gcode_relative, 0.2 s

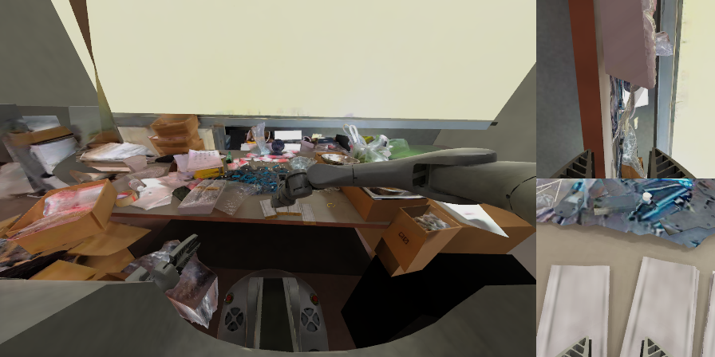R 370 -21 46, 60 15 -78, 25 -97 0, 35. L 160 323 29, 94 -33 0, 0 0 100, 38. Base. Camera -236 23 564, 86 0 -51, 0 -100 0

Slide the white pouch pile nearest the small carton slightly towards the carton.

T1 G91 G1 X24.4 Y15.6 Z-1.5 A0.0 B0.0 C0.0 S36.2
T2 G91 G1 X0.0 Y0.0 Z0.0 A0.0 B0.0 C0.0 S39.5
